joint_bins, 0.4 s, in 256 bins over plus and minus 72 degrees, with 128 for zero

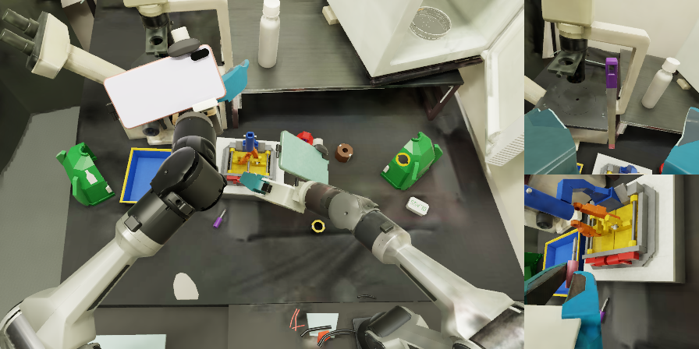R joints 26 76 -43 44 16 145, 349 -41 122, 60 46 -66, -13 -75 -65, 9. L joints -49 96 -105 58 61 67, 460 40 360, 94 -3 -34, 4 -98 19, 9. Camera -2 10 846, 45 -10 -89, -12 -99 5

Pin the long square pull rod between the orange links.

128 128 128 128 128 128 5 116 131 131 132 125 134 3
